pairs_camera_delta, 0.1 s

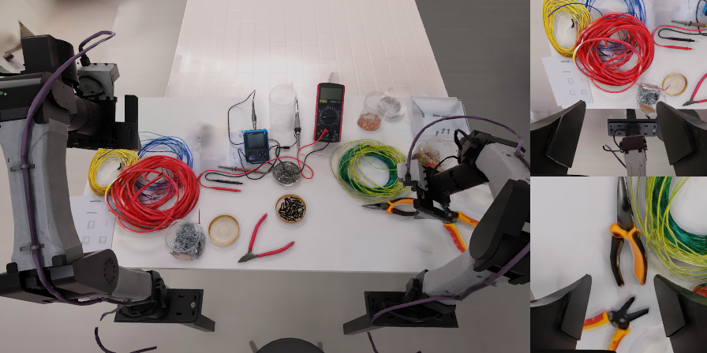R 401 68 842, -49 37 79, 13 -87 48, 77. L -308 -67 652, 2 -1 100, 100 3 -2, 87. Camera 843, -2 -49 -87

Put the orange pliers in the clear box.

R: position x=-11 y=+0 z=+20 rotation rx=-0.5 ry=+1.2 rz=+2.0 grip=+1 | L: position x=+0 y=+0 z=+0
